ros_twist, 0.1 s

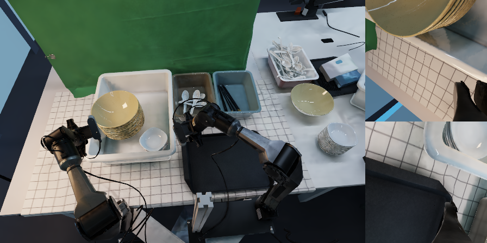R 268 5 210, 18 32 -93, 91 31 28, 39. L 268 416 255, 50 12 -86, -81 -29 -51, 16. Camera -159 42 990, 54 -3 -84, -7 -100 -2

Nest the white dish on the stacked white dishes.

right_twist: {linear: {x: 0.000, y: 0.000, z: 0.000}, angular: {x: 0.00, y: 0.00, z: 0.00}}
right_gripper: {position: 0.040}
left_twist: {linear: {x: 0.000, y: 0.000, z: 0.000}, angular: {x: 0.00, y: 0.00, z: 0.00}}
left_gripper: {position: 0.016}
